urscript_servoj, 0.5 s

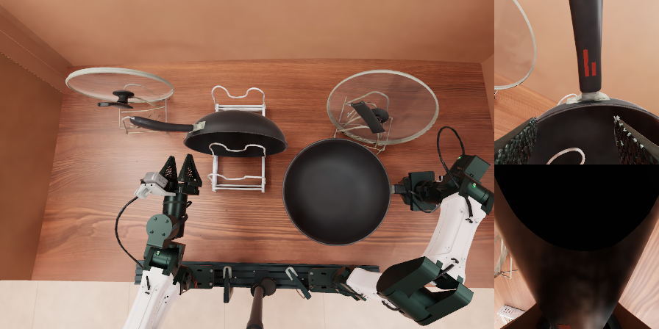R joints -37 95 76 -65 -15 48, 277 -410 146, 22 15 -96, -97 -7 -23, 29. L joints -12 46 20 27 -8 -33, 322 210 291, 100 -5 2, -6 -84 55, 65. Camera 151 0 1019, 22 5 -98, 2 -100 -5
servoj([-0.6482, 1.6655, 1.3180, -1.1339, -0.2598, 0.8312]) # right
rq_move(175) # right
servoj([-0.2015, 0.7998, 0.3495, 0.4722, -0.1393, -0.5778]) # left
rq_move(73) # left

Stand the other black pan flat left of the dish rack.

servoj([-0.5983, 1.7851, 1.3902, -1.2875, -0.2937, 0.8515]) # right
rq_move(255) # right
servoj([-0.2061, 0.9585, 0.4492, 0.5707, -0.1673, -0.6816]) # left
rq_move(74) # left
